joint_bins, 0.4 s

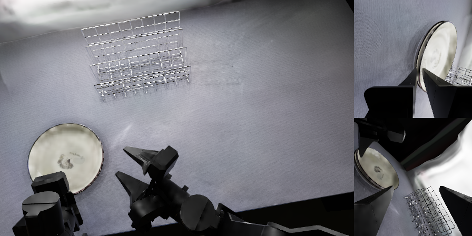R joints 50 106 28 78 10 -58, 308 67 133, 76 64 0, 35 -41 84, 79. L joints -11 67 25 -10 -8 -99, 287 214 45, 64 0 -77, 77 1 64, 10. Camera 150 -4 757, 34 -8 -94, -24 -97 0

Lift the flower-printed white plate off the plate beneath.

128 128 128 128 128 128 235 128 135 128 135 128 128 30
